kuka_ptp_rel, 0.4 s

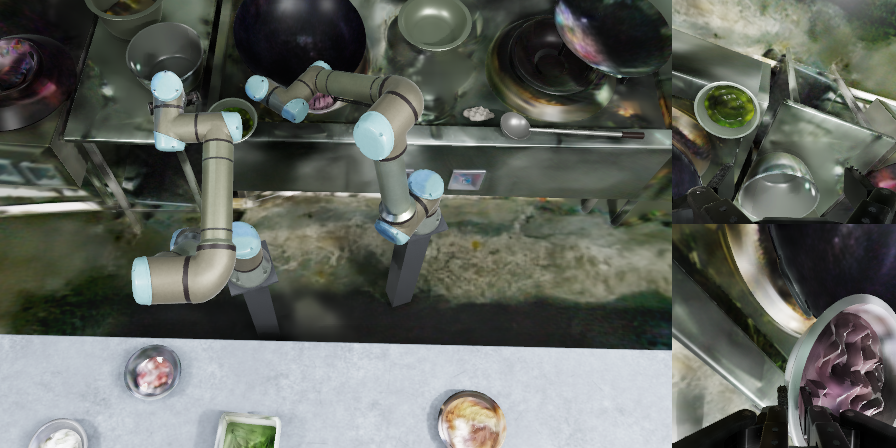R joints 123 -76 104 -115 -125 190, 458 -30 193, 28 -51 -81, 33 -75 58, 12. L joints 73 -126 112 -104 -81 -14, 377 374 444, 50 2 -87, -1 100 2, 87. Camera -880 293 1920, 44 -15 -89, -32 -95 0

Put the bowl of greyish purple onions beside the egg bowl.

R: PTP_REL {A1 11.24, A2 4.29, A3 0.05, A4 -3.86, A5 -0.30, A6 1.11}
R: GRIP(0.0)
L: GRIP(87.6)
